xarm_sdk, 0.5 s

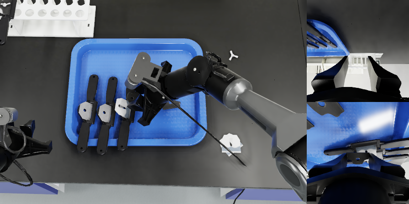R 304 40 56, 8 63 -78, -93 32 16, 42. L 217 280 117, 72 -8 -69, 10 100 -2, 38. Camera -3 0 846, 35 0 -94, 1 -100 0
right.set_servo_cartesian([303.9, 39.8, 55.9, 168.1, 37.6, -116.3])
right.set_gripper_position(421)
left.set_servo_cartesian([217.0, 280.3, 116.9, -178.7, 46.2, 175.4])
left.set_gripper_position(381)

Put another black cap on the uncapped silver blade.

right.set_servo_cartesian([294.2, 54.8, 64.1, 168.9, 44.9, -107.9])
right.set_gripper_position(375)
left.set_servo_cartesian([217.1, 280.3, 117.1, -178.7, 46.2, 175.5])
left.set_gripper_position(384)
